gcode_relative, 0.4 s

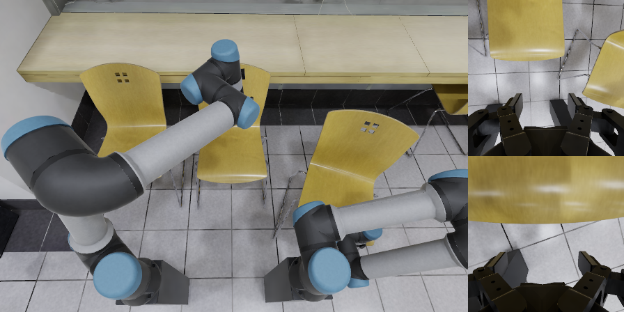R 164 -549 -221, 4 -2 -100, -34 -94 0, 85. L 521 -47 265, 0 -14 -99, -1 -99 14, 56. Camera -81 -11 988, 51 -3 -86, -2 -100 2

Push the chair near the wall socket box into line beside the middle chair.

T1 G91 G1 X-5.2 Y-1.8 Z-34.3 A0.1 B0.4 C0.3 S85.0
T2 G91 G1 X0.1 Y0.5 Z0.9 A0.0 B0.0 C0.0 S56.4
